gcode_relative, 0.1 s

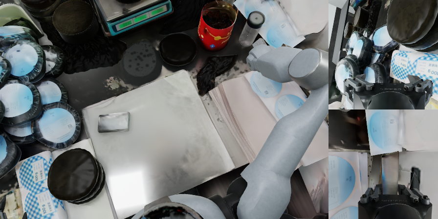R 395 -755 193, 0 -77 -63, 1 -63 77, 37. L 291 449 245, 80 -13 -58, -60 -15 -79, 101. Camera 78 -15 1277, 30 -13 -95, -40 -92 0

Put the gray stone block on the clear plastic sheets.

T1 G91 G1 X0.5 Y0.0 Z0.0 A0.0 B0.0 C0.0 S0.0
T2 G91 G1 X0.0 Y0.0 Z0.0 A0.0 B0.0 C0.0 S101.6
